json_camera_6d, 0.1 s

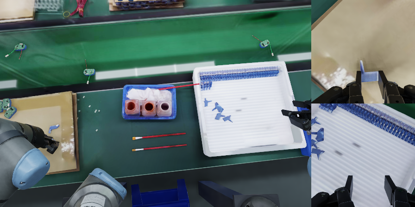R 449 16 627, -30 -15 94, 81 -56 17, 48. L -382 141 698, 0 28 96, -85 -51 15, 27. Camera 756, 1 -28 -96
{"right": {"position": [0.449, 0.016, 0.627], "rotation": [-0.503, -0.815, -0.287, 0.811, -0.560, 0.169], "gripper": 0.048}, "left": {"position": [-0.382, 0.141, 0.698], "rotation": [-0.534, 0.812, -0.237, -0.846, -0.514, 0.146], "gripper": 0.027}}

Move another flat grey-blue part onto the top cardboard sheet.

{"right": {"position": [0.449, 0.016, 0.627], "rotation": [-0.504, -0.815, -0.287, 0.811, -0.561, 0.168], "gripper": 0.048}, "left": {"position": [-0.383, 0.145, 0.698], "rotation": [-0.525, 0.817, -0.238, -0.851, -0.505, 0.142], "gripper": 0.000}}
